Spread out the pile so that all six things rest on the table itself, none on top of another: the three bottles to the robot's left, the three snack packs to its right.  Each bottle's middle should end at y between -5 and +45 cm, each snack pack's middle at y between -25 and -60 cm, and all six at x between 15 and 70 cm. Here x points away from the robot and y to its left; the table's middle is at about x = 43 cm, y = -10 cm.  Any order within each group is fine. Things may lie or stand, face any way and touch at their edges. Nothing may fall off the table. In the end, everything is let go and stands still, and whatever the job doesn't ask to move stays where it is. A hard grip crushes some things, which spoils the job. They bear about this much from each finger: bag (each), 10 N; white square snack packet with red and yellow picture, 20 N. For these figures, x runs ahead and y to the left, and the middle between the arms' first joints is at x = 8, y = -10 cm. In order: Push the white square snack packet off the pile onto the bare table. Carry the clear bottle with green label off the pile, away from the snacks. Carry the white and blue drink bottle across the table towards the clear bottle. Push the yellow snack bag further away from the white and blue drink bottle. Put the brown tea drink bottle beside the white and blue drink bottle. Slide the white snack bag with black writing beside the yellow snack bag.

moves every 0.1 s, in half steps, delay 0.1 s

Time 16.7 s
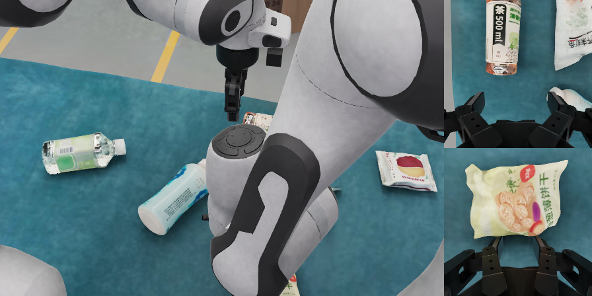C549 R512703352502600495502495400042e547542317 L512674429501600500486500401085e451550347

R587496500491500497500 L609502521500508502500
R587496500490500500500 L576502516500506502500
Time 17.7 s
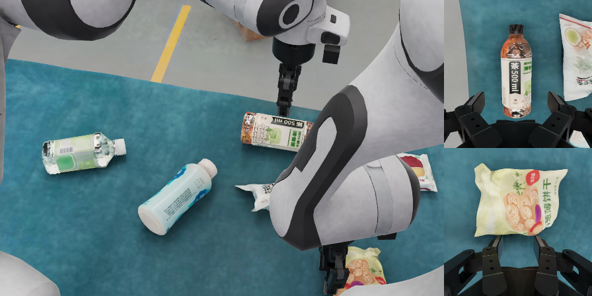C549 R548701352503598480502480402042e556539312 L533674432500600500479500402085e460558355

hold
hold
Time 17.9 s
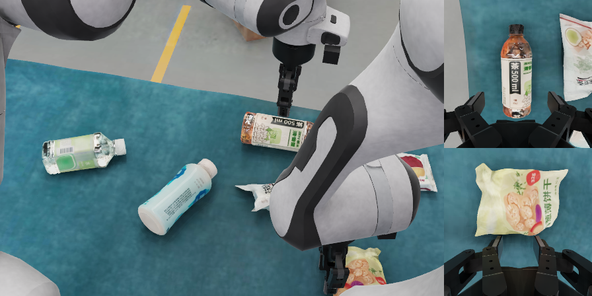C549 R548701352503598480502480402042e556539312 L533674432500600500479500402085e460558355

L500516502
L502532502
L502570500
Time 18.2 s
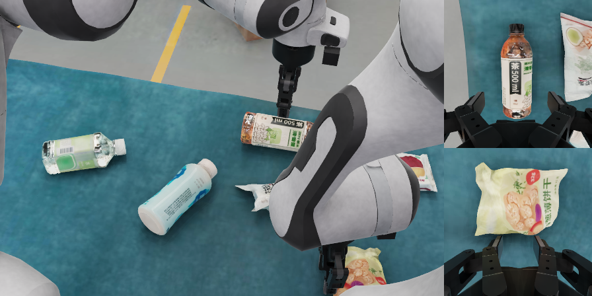C549 R547701352503598480502480402042e556539312 L533676432500600500479500402085e460559356

L502592500
L500594502
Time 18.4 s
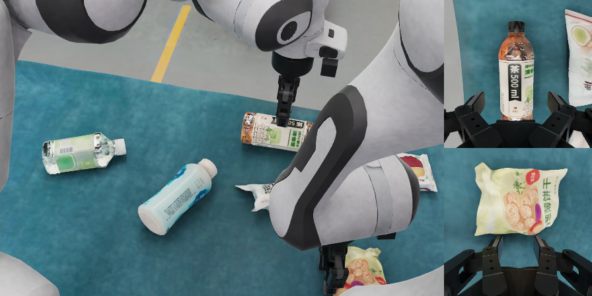C549 R547701352503598480502480402042e556539311 L533684432500600500479500402085e462562358

L501580504
L501550504
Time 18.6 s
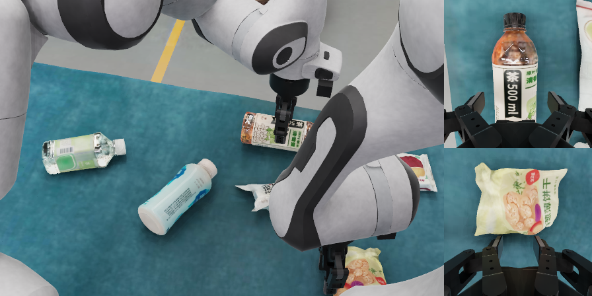C549 R547701352503598480502480402042e556539311 L533693432500600500479500402085e463566361

L502534502
L502512502500500500460
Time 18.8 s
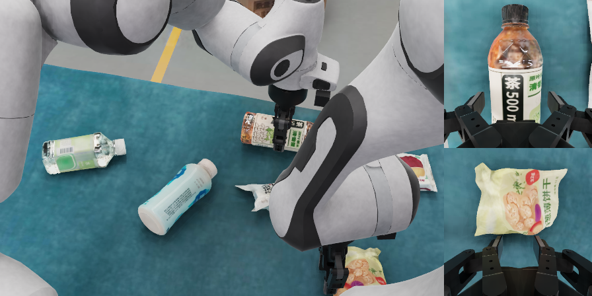C549 R547701352503598480502480402042e556539311 L533699432500600500479500402085e465569363

L501502504500500500460
L500498502500500500460
